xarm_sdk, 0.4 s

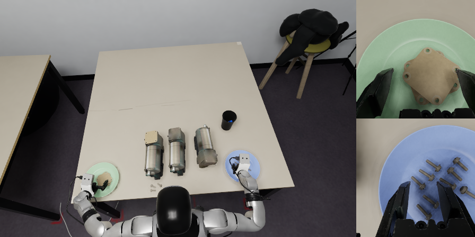R 281 -334 46, 65 -10 -75, -16 -99 -1, 34. L 263 403 41, 75 -21 -62, -26 -97 2, 81. Camera -86 -8 1174, 52 -2 -85, -7 -100 -2
right.set_servo_cartesian([281.2, -333.6, 45.6, -179.5, -41.3, -9.7])
right.set_gripper_position(350)
left.set_servo_cartesian([263.2, 402.9, 40.6, 178.6, -51.5, -13.9])
left.set_gripper_position(839)

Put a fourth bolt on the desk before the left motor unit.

right.set_servo_cartesian([284.9, -332.4, 16.4, -179.5, -39.3, -12.0])
right.set_gripper_position(361)
left.set_servo_cartesian([263.2, 402.7, 40.7, 178.4, -51.6, -13.8])
left.set_gripper_position(850)
